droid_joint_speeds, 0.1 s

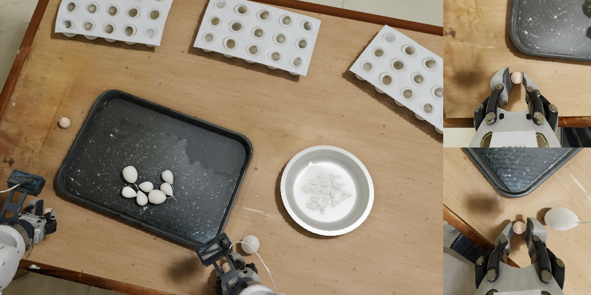R joints -106 -67 47 -114 -86 5 56, 252 0 22, 41 39 -82, 68 -73 0, 23. L joints 126 -72 -106 -103 67 -14 -38, 282 419 22, 57 -1 -82, -1 -100 0, 23. Camera 140 -14 1111, 33 7 -94, 22 -97 0

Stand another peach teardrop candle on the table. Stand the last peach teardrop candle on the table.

[0.00, -0.01, -0.01, 0.03, 0.00, 0.00, -0.03, 0.91, -0.01, 0.00, 0.00, 0.03, 0.01, -0.01, 0.03, 0.89]
